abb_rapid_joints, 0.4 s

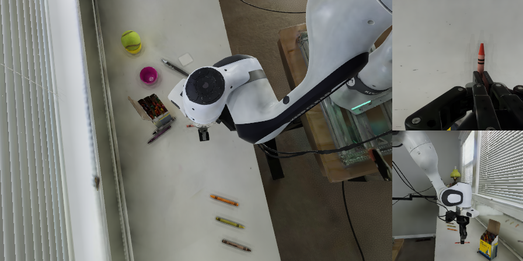R joints -13 17 13 -132 -9 149 16, 524 7 50, 0 -1 -100, 13 99 -1, 7. Camera 578 153 800, -4 -17 -98, -97 25 0
MoveAbsJ [-13.2,16.6,13.3,-132.4,-9.2,149.0,15.6], vmax, fine, tool0;
g_MoveTo 6.5;

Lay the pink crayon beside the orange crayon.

MoveAbsJ [-7.4,14.9,14.4,-133.6,-8.1,148.5,30.2], vmax, fine, tool0;
g_MoveTo 0.3;
